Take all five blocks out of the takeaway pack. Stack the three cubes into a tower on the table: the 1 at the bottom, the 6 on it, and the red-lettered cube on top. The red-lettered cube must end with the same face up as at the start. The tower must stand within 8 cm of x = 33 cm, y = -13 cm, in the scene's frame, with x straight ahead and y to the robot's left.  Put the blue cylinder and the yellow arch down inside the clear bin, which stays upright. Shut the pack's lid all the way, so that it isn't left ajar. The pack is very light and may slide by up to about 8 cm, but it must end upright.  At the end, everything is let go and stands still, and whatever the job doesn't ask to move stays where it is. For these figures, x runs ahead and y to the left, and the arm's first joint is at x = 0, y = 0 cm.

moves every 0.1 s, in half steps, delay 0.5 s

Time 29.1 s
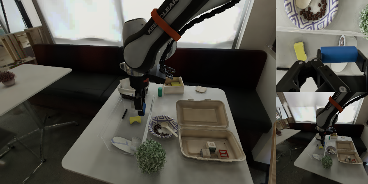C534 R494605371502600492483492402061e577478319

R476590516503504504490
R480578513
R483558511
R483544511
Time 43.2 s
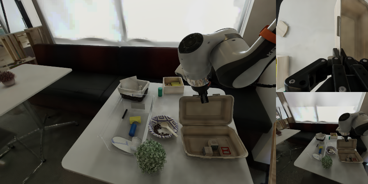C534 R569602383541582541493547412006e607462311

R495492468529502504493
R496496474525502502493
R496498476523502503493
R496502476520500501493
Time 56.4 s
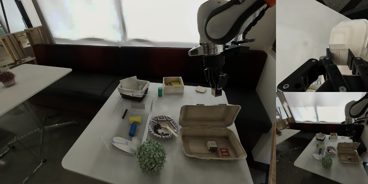C534 R579595383521596483515479403030e617461313

R518612509519458519490
R509590505516474514490
R505574505514484510490
R499560508507492507490
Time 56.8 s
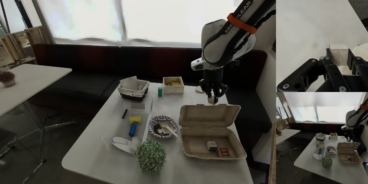C534 R582615391515599491555485418030e605465321

R498554510505494505490
R496538513
R494528515
R492512515
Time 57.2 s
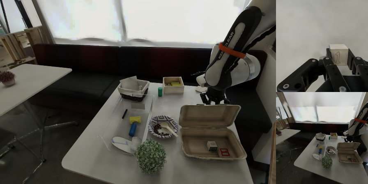C534 R585632392507600502572497430030e597472331

R490502516
R492500515
R492500515
R492500513
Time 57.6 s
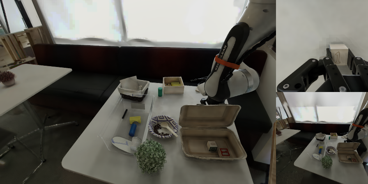C534 R586641391506600505573499432030e594477338

R494500511
R495500509
R497500507
R499500504
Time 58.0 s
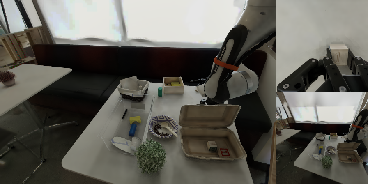C534 R586642391505600505574500432030e594478340

hold
hold
hold
hold
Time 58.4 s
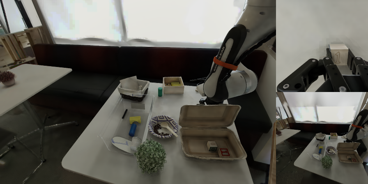C534 R585642392504600505574500433030e594479341

R500500500500500500518
R500500500500500500518
R500500500500500500518
R500498500500502500513
hold
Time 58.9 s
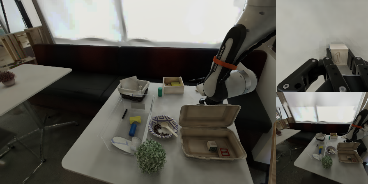C534 R585642393504600505574501433030e595479341

R500496500
R500496500
R500496498
R500496498
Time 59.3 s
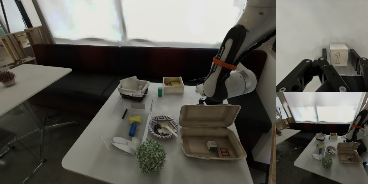C534 R585642393504600505574500433048e594479341

R500496498
R500496498
R500496498
R500476498
R500456498
R500420498491506493500
R501390494480510487500
R493362493475530480500
R487344496474550476500
R488340490481570470500
R493342483487582466500
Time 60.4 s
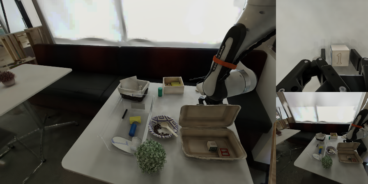C534 R586639394505600505573500432049e595476338

R495356466494588462500
R497368452500590462500
R497386438506590463500
R495398428511588464500
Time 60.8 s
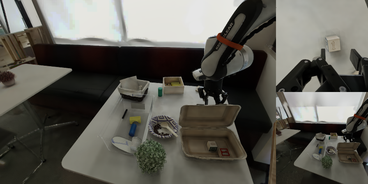C534 R584623394512599492561486422049e599469327

R496414418515588465500
R497426411519588467500
R496444404524588468500
R497460397525588468500
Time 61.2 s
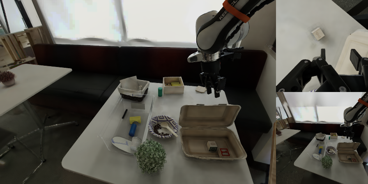C534 R580600388521595478512475404049e609463318

R498480393528588470500
R498496395530590471500
R499518399533590475500
R498536407535590479500
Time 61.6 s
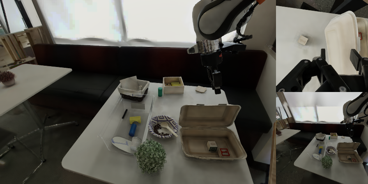C534 R577589376524593474465484408049e617460311

R494566418540590486500
R493590424541592492500
R494616436542586500500
R498634446541582504500
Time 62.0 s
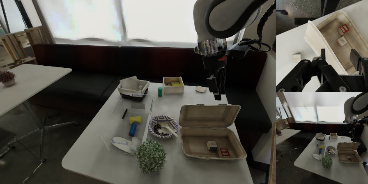C534 R573587362525593474430498429049e624459306

R503634465538566508500
R507630483532552509500
R512612496523532507500
R513598504514518502500
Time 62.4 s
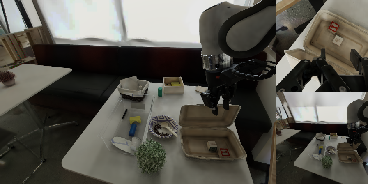C534 R570597350519596481406513469049e627459303

R511574508508508499500
R509556509503504495500
R507536505
R503522504
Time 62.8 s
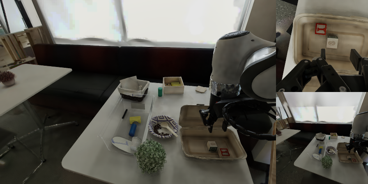C534 R568615344507600494400508504049e620459305

R499512504
R498508502
R500508500
R502508500
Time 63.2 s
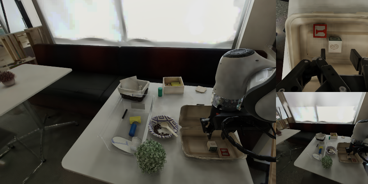C534 R569625344506600498401506510049e608462311

R502508500
R500506502
R500504502
hold
